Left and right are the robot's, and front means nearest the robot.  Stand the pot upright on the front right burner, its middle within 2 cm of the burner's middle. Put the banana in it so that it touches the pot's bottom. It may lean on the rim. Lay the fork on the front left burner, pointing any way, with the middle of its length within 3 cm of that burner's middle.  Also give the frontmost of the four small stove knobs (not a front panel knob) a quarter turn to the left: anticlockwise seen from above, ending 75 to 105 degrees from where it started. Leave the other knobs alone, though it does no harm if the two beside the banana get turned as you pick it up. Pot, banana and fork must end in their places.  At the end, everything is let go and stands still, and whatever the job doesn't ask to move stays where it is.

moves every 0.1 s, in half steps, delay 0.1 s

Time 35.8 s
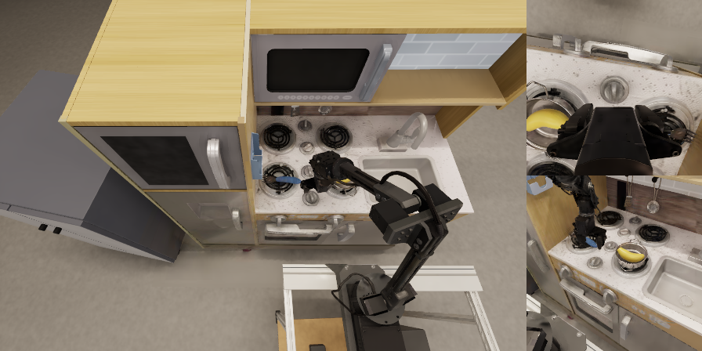C565 R537671319501600499599500515049

done
